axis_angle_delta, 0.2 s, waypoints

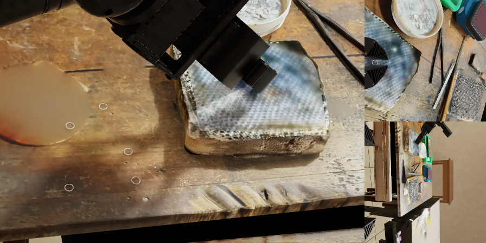R 264 -445 230, 89 37 -25, 38 -93 -1, 94. L 658 -18 59, 52 -38 -76, -59 -81 0, 8. Camera 1 -2 708, 66 5 -75, 23 -96 14

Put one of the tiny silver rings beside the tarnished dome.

left position: 0.0 0.0 -0.3; rotation: 0.74 -0.67 -0.05 0.1; gripper: 0.5
